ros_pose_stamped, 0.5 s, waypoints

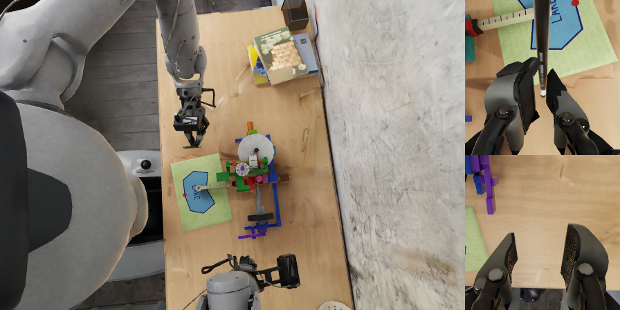R 344 -193 175, 23 0 -97, 5 -100 1, 42. L 216 183 97, -3 -84 -54, -98 13 -14, 5. Camera 310 -26 949, 2 19 -98, 99 -10 0
right_pose: {position: {x: 0.3443, y: -0.1927, z: 0.1754}, orientation: {x: 0.993, y: 0.025, z: 0.117, w: 0.003}}
right_gripper: {position: 0.0416}
left_pose: {position: {x: 0.2156, y: 0.1834, z: 0.0975}, orientation: {x: 0.553, y: -0.681, z: 0.361, w: 0.317}}
left_gripper: {position: 0.0049}

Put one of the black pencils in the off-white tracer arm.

right_pose: {position: {x: 0.3441, y: -0.1926, z: 0.1755}, orientation: {x: 0.993, y: 0.025, z: 0.117, w: 0.003}}
right_gripper: {position: 0.0423}
left_pose: {position: {x: 0.2034, y: 0.0814, z: 0.0992}, orientation: {x: 0.587, y: -0.569, z: 0.416, w: 0.399}}
left_gripper: {position: 0.0000}
